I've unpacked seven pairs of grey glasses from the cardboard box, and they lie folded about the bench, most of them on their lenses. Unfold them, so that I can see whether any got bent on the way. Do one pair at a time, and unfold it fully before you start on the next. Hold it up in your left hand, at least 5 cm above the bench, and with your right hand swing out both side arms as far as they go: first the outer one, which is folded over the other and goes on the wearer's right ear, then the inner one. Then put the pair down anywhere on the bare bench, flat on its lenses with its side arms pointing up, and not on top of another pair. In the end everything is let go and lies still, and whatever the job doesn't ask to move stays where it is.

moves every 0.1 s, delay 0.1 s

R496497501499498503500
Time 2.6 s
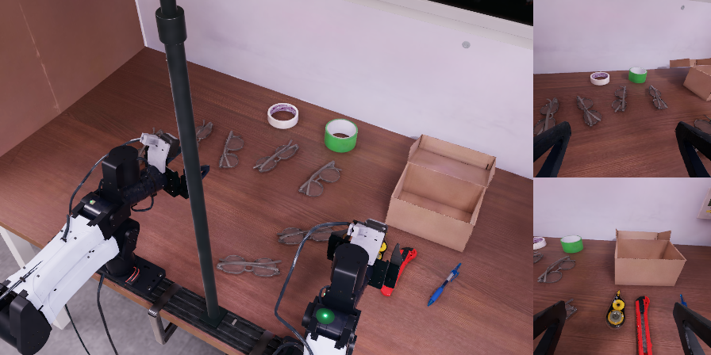C545 R560708421544519588590496456094 L465704474569514571572492431094

R492493503498497507500
R489489505496496513500
R487480507496496517500
R486476509496497520500
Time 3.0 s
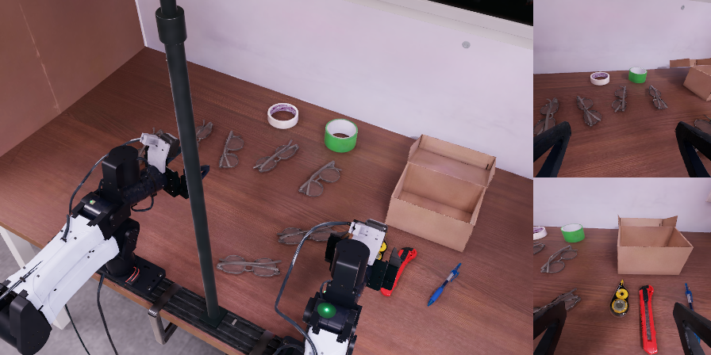C545 R559711421540532586590502457094 L465705474569514571572492431094

R485477511496497522500
R486478513496498522460
R486478514496499522460
R486479516495500522464
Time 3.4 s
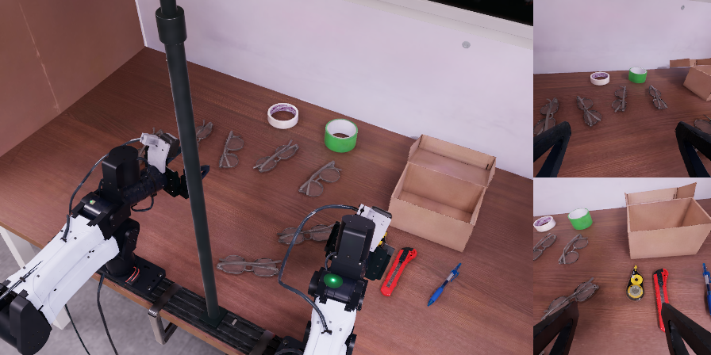C545 R555709423530551581588517457054 L465705474569514571572492431094

R486480518495501522482
R487481519494502522491
R487483520494503522500
R487483521494504521500
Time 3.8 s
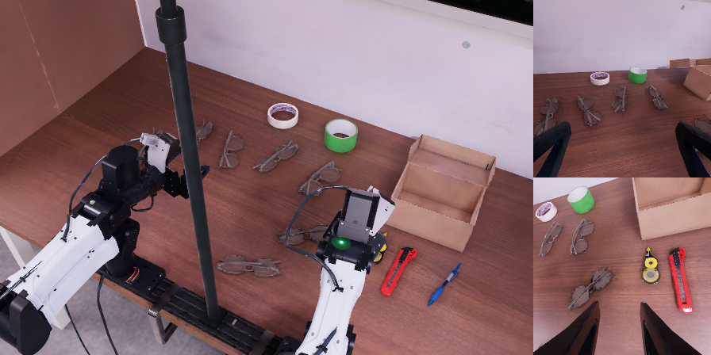C545 R551708427518567572582530451036 L465705474569514571572492431094

R487484522493504520500
R487486523492505520500
R487487525492506519500
R487489525492507519500
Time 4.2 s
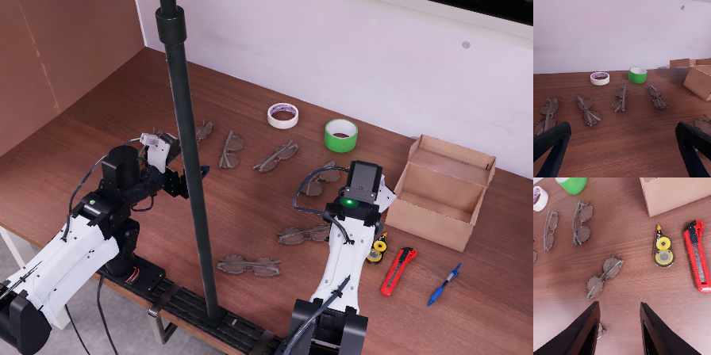C545 R548709432506581559571538441036 L465705474569514571572492431094

R487491525491508518500
R488492526491509517500
R487494527490509517500
R487497526489509517500
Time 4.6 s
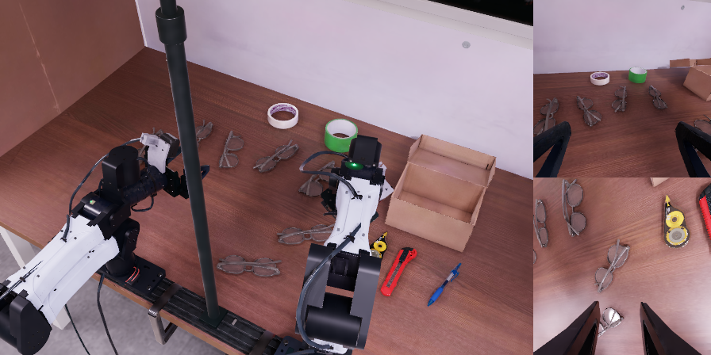C545 R545711437495590544558538429036 L465705474569514571572492431094

R487499527489510516500
R487501527488510515500
R486503526487511514500
R486505526487511513500
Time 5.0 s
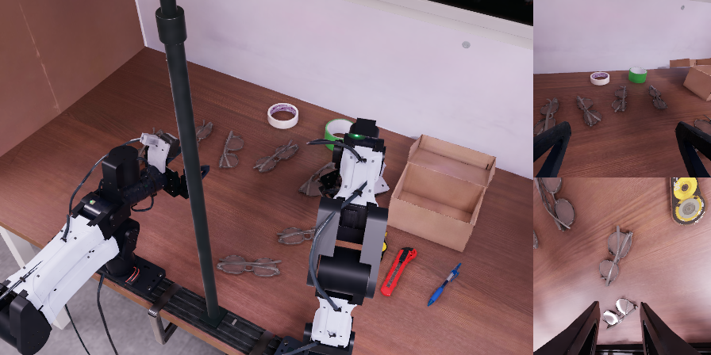C545 R542714442486594530546533418036 L465705474569514571572492431094

R485507526487512513500
R485510525486512512500
R485512524485512511500
R484516523484512510500
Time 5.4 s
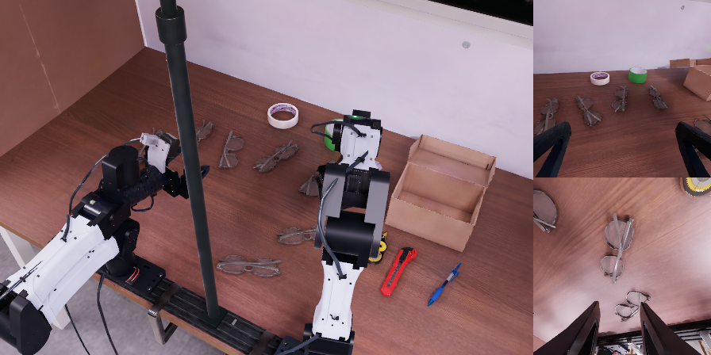C545 R537720448476596511531519407036 L465705474569514571572492431094

R483518523484513509500
R487511518490510507500
R488511516494508505500
R490509514497506503500
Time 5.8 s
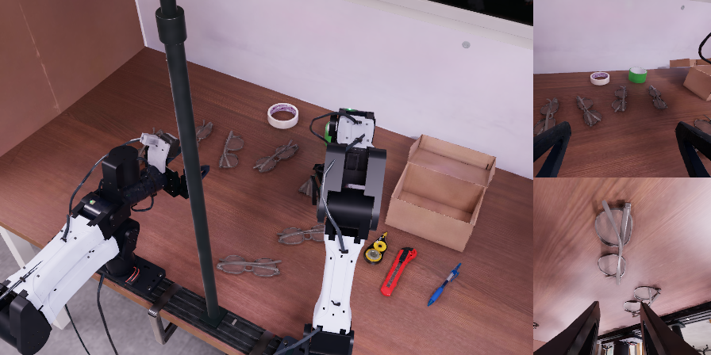C545 R534726451469595499520505402036 L465705474569514571572492431094

R490511514497505502500
R490511513497504502500
R493509512499503501500
R494507511
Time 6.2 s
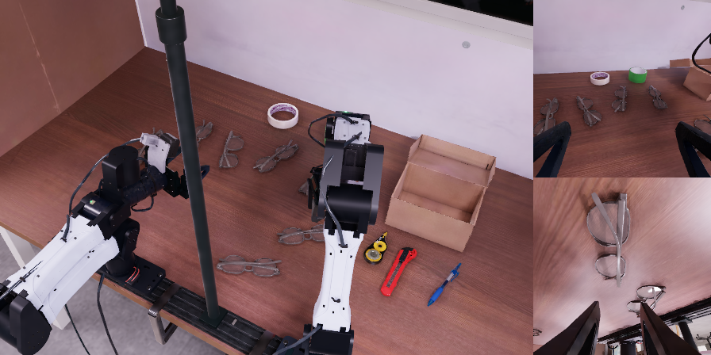C545 R532730451467594495516500401036 L465705474569514571572492431094

R495507508
R495509504500500501500
R494511500
R494511499
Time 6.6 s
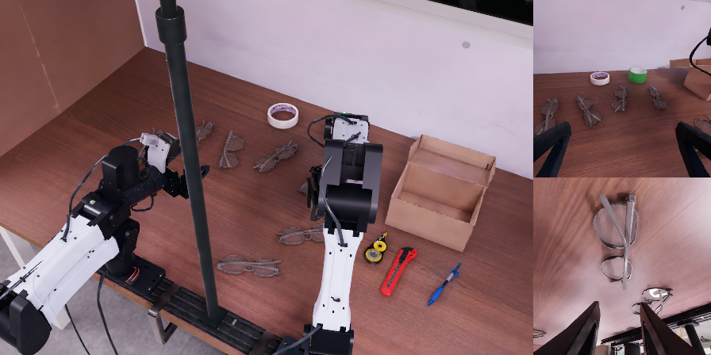C545 R531731453468595497515502401036 L465705474569514571572492431094

R495510500
R495507501
R495506502
R496506502
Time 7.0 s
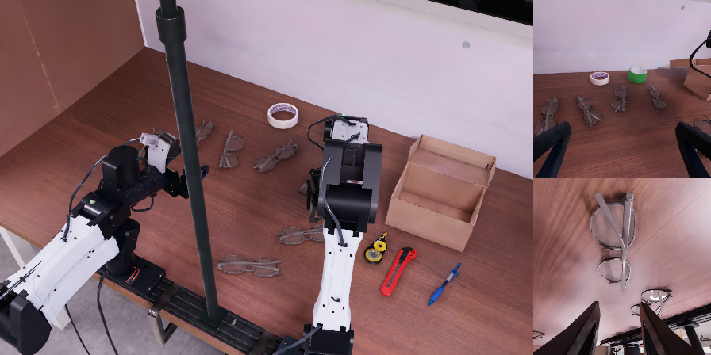C545 R531732452467594496515501401036 L465705474569514571572492431094

R495506501
R495506502
R496506502
R496506502
R496506502
R496506502
R496506502
R496505501
R497503501
hold
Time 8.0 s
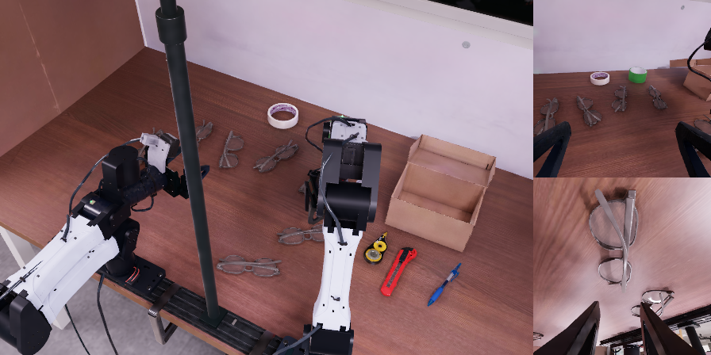C545 R530733453467594496515501401036 L465705474569514571572492431094

hold
hold
R502499504497500498500
R504498507495501497500
R505496510496501496500
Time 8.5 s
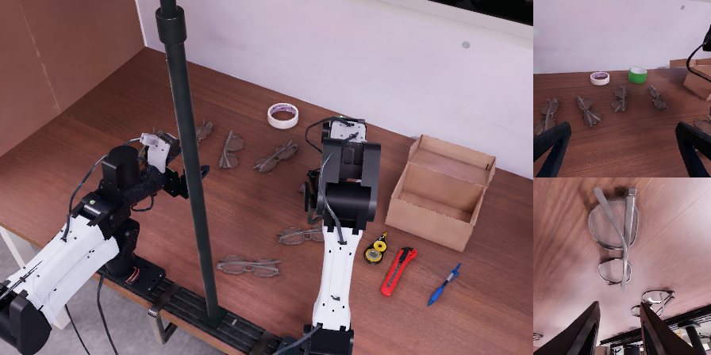C545 R530734453467594493515498401036 L465705474569514571572492431094

R504495511492501496500
R504496511487501495500
R504499511490501495500
R503501510490501495500
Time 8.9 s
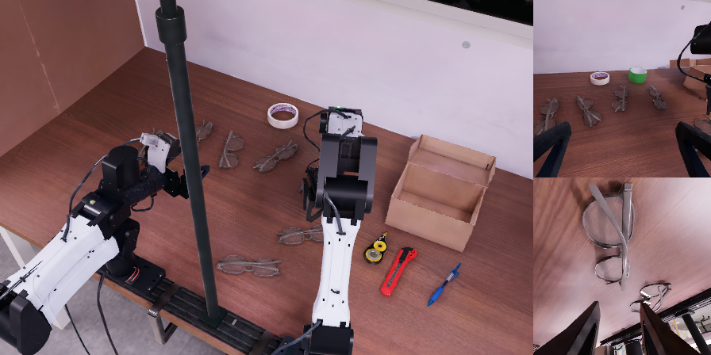C545 R529735455467592480514483402036 L465705474569514571572492431094

R503498507488502495500
R503499506489502495500
R503502503491501496500
R504500502496501496500
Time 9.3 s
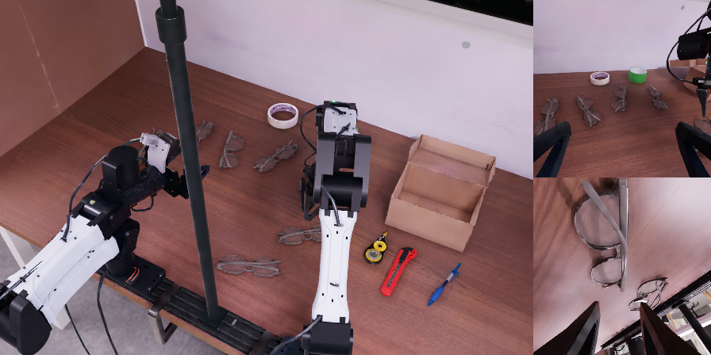C545 R528735454468589466512468406036 L465705474569514571572492431094

R505497503500500496500
R505495503501499496500
R505495503501499497500
R505495504501499497500
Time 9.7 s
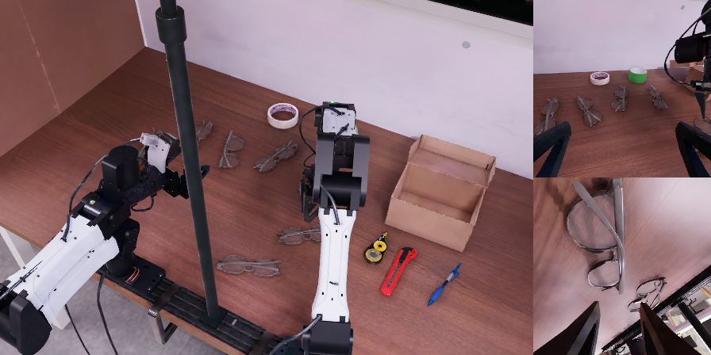C545 R528736454469588465511467406036 L465705474569514571572492431094

R505495504501499497500
R505496503501499497500
R505497502
R505496502
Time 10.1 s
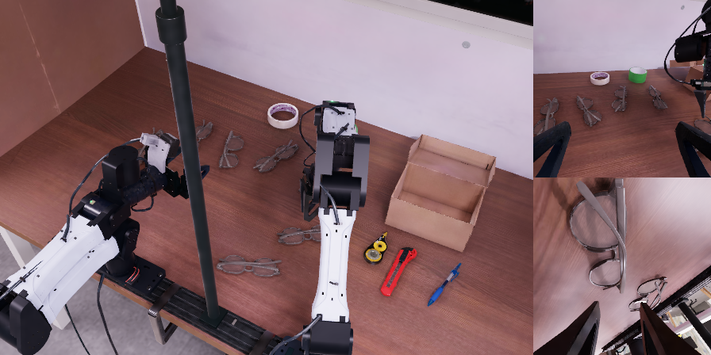C545 R529735455469589466511467406036 L465705474569514571572492431094

R505497502
R505497502
R505496502
R505497502
R505496502
R505496502
R505497502
R505497502
R502506497499499498500
R500515493498499499500
R500514492497499499500
R498514490497499499500
R497515492
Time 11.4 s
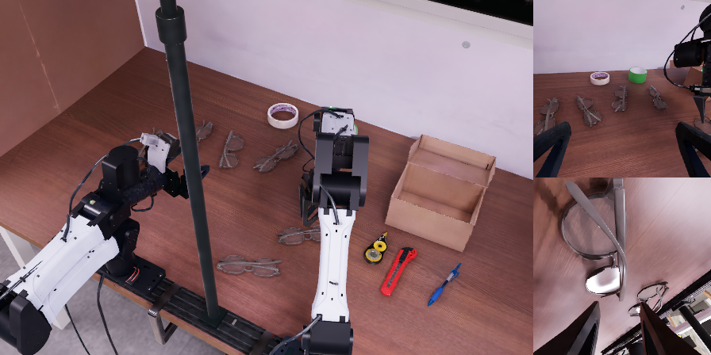C545 R528740453469588464511466407036 L465705474569514571572492431094

R497512492498499499500
R498508493
R499507495499499500500
R499507494
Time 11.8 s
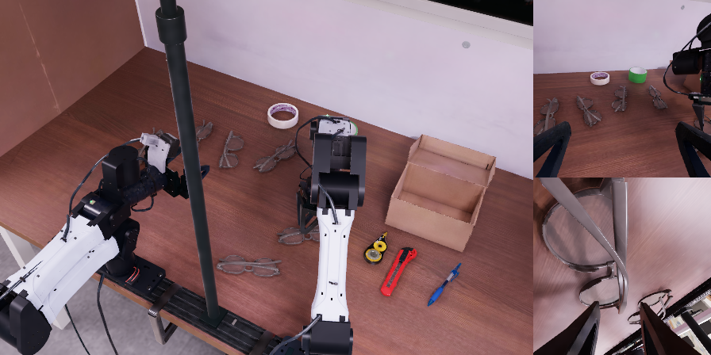C545 R527744451469587463512465407036 L465705474569514571572492431094

R499506495
R499506495
R499505496
R499503496
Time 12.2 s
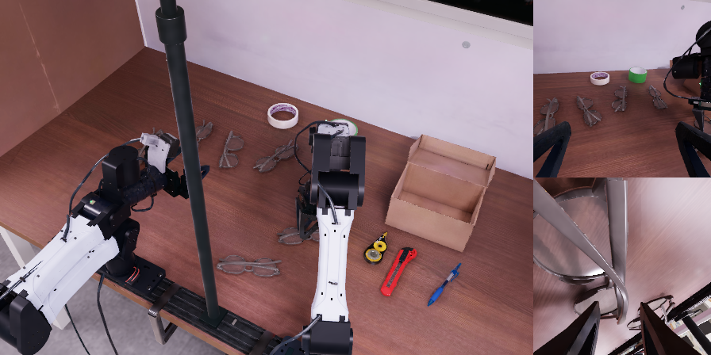C545 R526747450469587462513464408036 L465705474569514571572492431094

R499502497499500500500
R499500499
R499499501500500500500
hold
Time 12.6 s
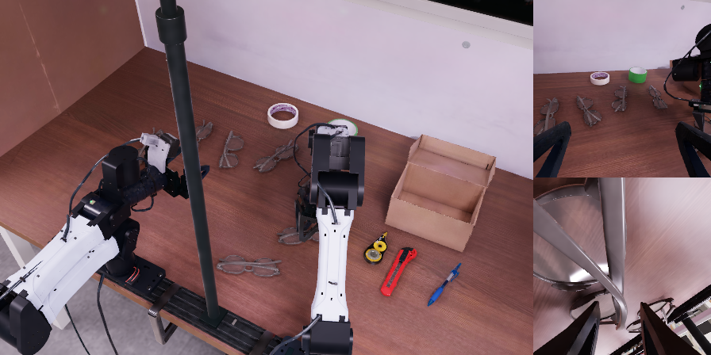C545 R526748449469587461513464408036 L465705474569514571572492431094

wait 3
R500499501500500500464
R501499501500500500464
R501499501500500500488
hold
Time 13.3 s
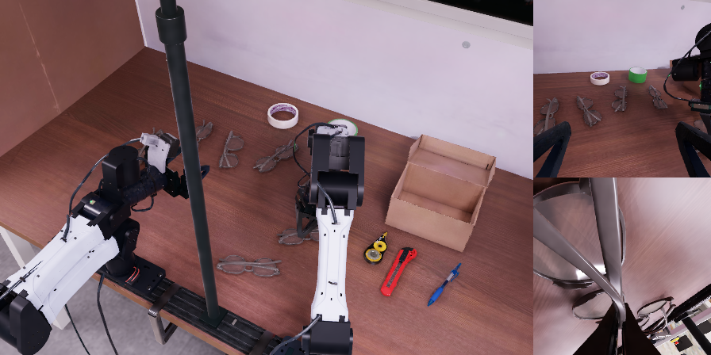C545 R526747449469587461513464408005 L465705474569514571572492431094

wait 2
R502494503501500500496
R503488505502500500496
R506474508505499499496 L501498499
R508462510507499499496 L502495498500501500500
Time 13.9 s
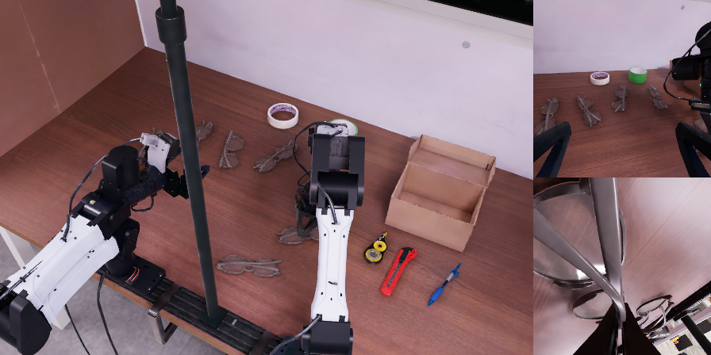C545 R526746449469587461513463408005 L465705474569514571572492431094

R509463510508499499496 L501495498
R504457511514495500496 L505493494497505503500
R499451510519490501496 L510490489493509506500
R496451509523487502496 L514483486491512507500
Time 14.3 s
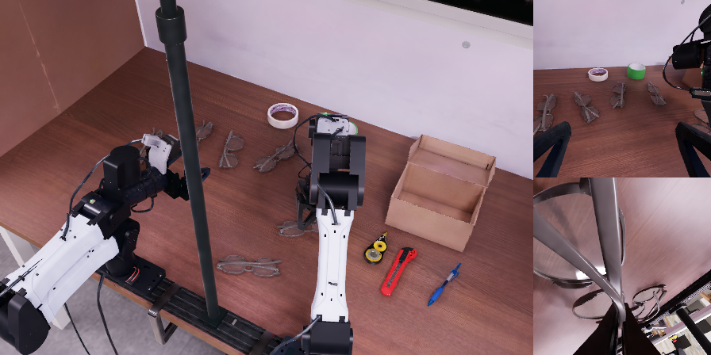C545 R526738451469588465515468406005 L466707473570522567570490430094

R494457507525486502496 L517477484492514506500
R491466503525484502496 L517477485492515506500
R491472500523484502496 L518478485491516507500
R492472499522483501496 L519478486491516506500
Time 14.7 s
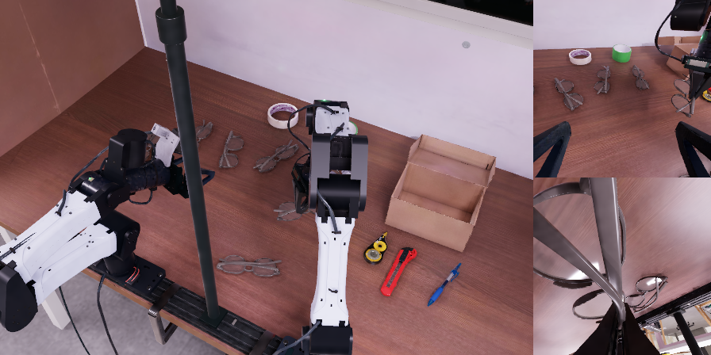C545 R524729454471594483528492404005 L471704468575539553562484423094

R492471499523483501496 L520477486491516505500
R491470499523483500496 L520477487491516505460
R491470498524483500496 L521477488490516505460
R490471498524483500496 L522477489490516504460
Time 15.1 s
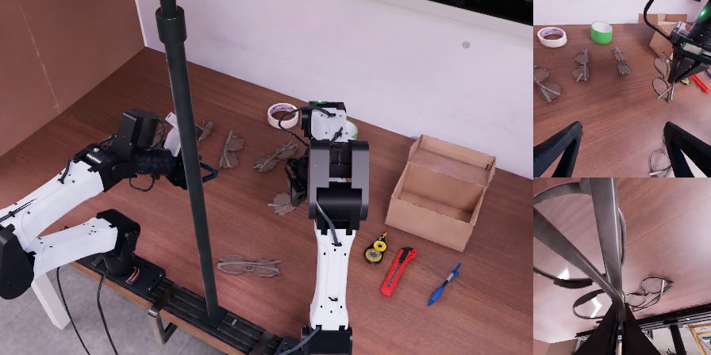C545 R521724456471596501542513410005 L476702464577553534553476419055

R491471496523483499496 L522478490490516503476
R490471495523483499496 L523478490490515502487
R490471495523483498496 L523478491490515502500
R490471494523484498496 L524478492489515502500
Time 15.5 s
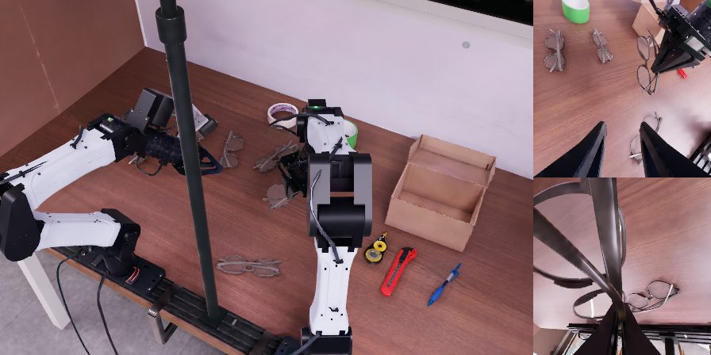C545 R518718456470594518555532423005 L482699461576563514544465417031

R490472493524484498496 L525479493489515501500
R491472492524484497496 L527481493489515500500
R491473491523483497496 L527484493488514500500
R492479493518486497496 L527486494491512499500
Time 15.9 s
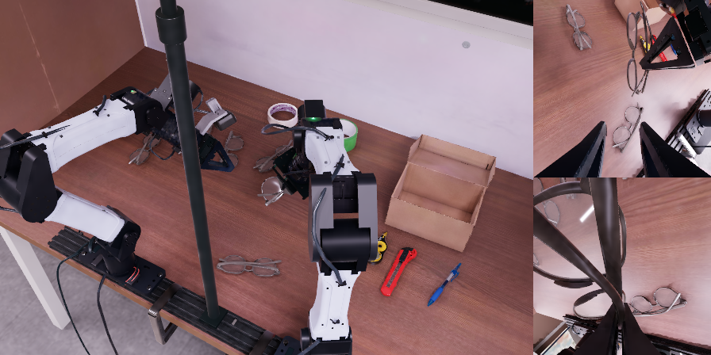C545 R515711456468588536565547441005 L489698459572569493537453420031

R494486495513490498496 L525490495494509498500
R495492496509493498496 L521492496496506497500
R496493496507494499496 L518492497497504497500
R497491496507495499496 L516490500498503496500
